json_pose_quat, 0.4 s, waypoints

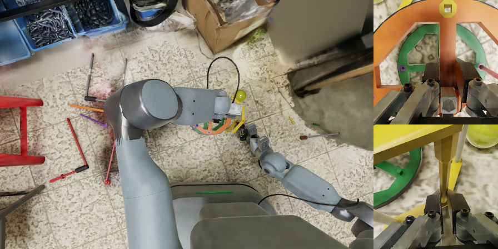R 353 -160 45, 65 29 -71, 41 -91 0, 8. L 380 -37 134, -4 -25 -97, -99 13 1, 16. Camera 293 200 1105, 5 -9 -100, -1 -100 9
{"right": {"position": [0.353, -0.160, 0.045], "rotation": [0.080, -0.903, -0.193, -0.375], "gripper": 0.008}, "left": {"position": [0.380, -0.037, 0.134], "rotation": [0.100, 0.653, -0.746, 0.082], "gripper": 0.016}}

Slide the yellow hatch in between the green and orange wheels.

{"right": {"position": [0.353, -0.150, 0.045], "rotation": [0.083, -0.904, -0.190, -0.374], "gripper": 0.000}, "left": {"position": [0.376, -0.037, 0.136], "rotation": [0.106, 0.591, -0.796, 0.076], "gripper": 0.000}}
